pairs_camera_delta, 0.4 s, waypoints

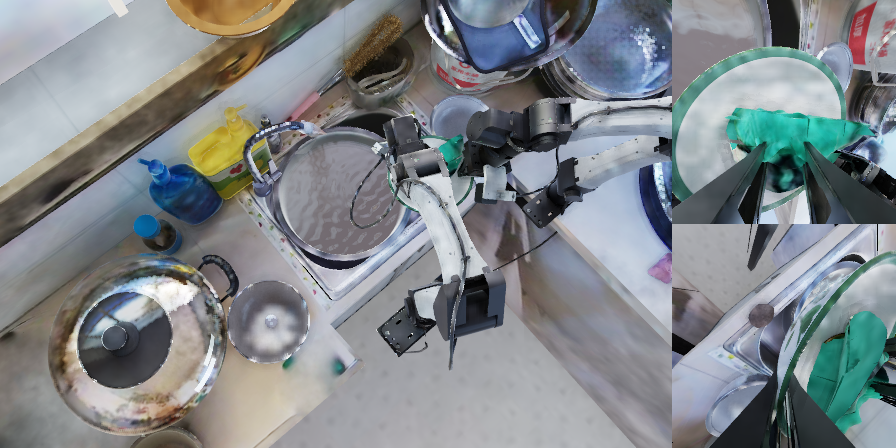R 285 -114 1088, -38 30 87, -92 -2 -39, 7. L 195 -111 1060, 34 -10 94, 63 -72 -30, 37. Camera 1167, 0 -27 -96

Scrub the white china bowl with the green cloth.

R: position x=-1 y=+0 z=-2 rotation rx=+0.2 ry=-0.3 rz=+0.7 grip=-7 | L: position x=-7 y=+2 z=+3 rotation rx=-0.7 ry=-1.6 rz=-0.2 grip=-37
